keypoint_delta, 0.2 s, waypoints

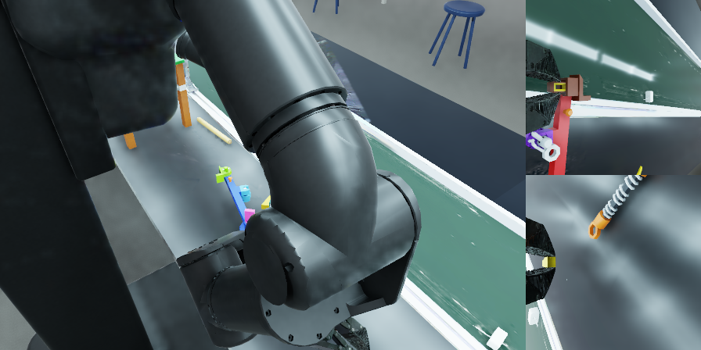R 175 666 287, 68 71 -20, 30 -2 95, 13. L 190 620 664, 54 58 -61, -75 -1 -66, 14. Camera 717, 0 66 75, 100 0 0

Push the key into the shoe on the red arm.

R542456536474526520474521492 L500500500510500509490500491
